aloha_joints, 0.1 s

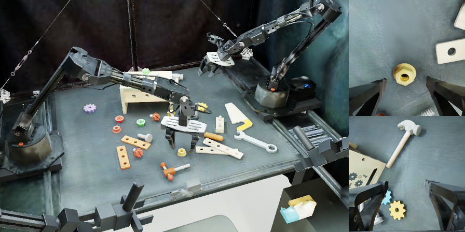R joints -40 -29 65 -6 14 48, 177 -247 103, 42 48 -77, 26 -88 -40, 59. L joints -15 41 -20 0 68 -70, -146 -25 22, -1 -1 -100, -59 -81 1, 52. Camera -948 278 831, 75 -26 -61, -32 -95 0
[-0.267, 0.716, -0.349, -0.005, 1.194, -1.220, 0.88, -0.691, -0.498, 1.135, -0.100, 0.238, 0.838, 1.00]

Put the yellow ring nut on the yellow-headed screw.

[-0.267, 0.720, -0.337, -0.004, 1.192, -1.221, 0.88, -0.691, -0.498, 1.135, -0.100, 0.238, 0.839, 1.00]
